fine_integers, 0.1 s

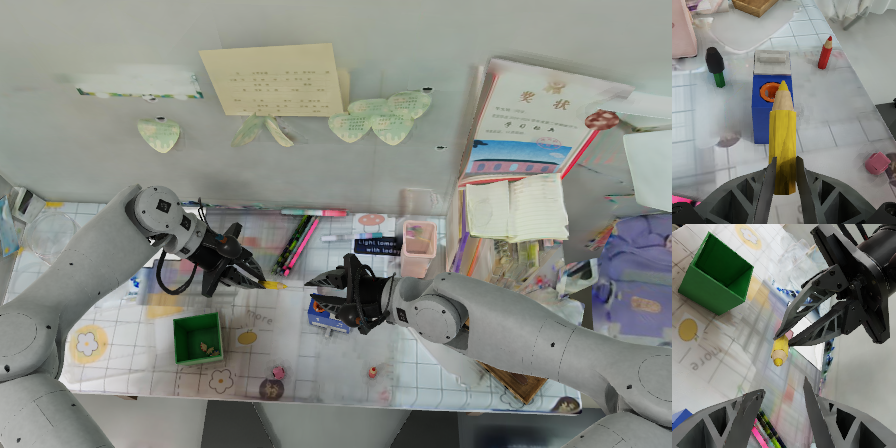R 388 32 209, 23 83 -50, 69 22 69, 29. L 417 132 154, -22 -69 -69, -97 24 8, 15. Camera 66 -32 1227, 41 2 -91, 4 -100 -1
38763,3212,20915,-11457,-23024,-14489,2893,41653,13231,15369,15145,-18708,5577,1476

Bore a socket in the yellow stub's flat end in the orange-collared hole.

38671,3787,20716,-11413,-22992,-14486,2954,41550,12741,15736,14924,-18643,5708,0
